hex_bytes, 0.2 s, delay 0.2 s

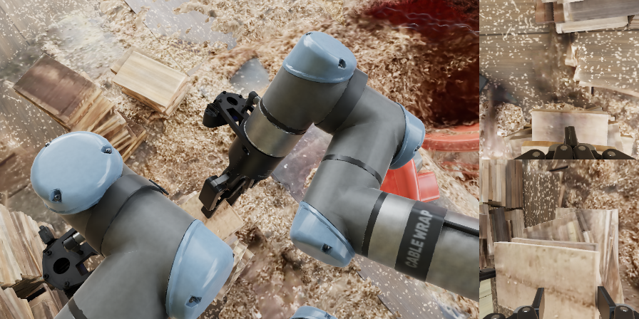R -38 611 157, -44 81 -37, 64 58 51, 53. L -147 610 66, 0 99 -14, -64 11 76, 0. Camera 811, 0 93 37, 100 0 0

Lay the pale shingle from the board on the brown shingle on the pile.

7F883488980080080067F81B806892800800800FFF
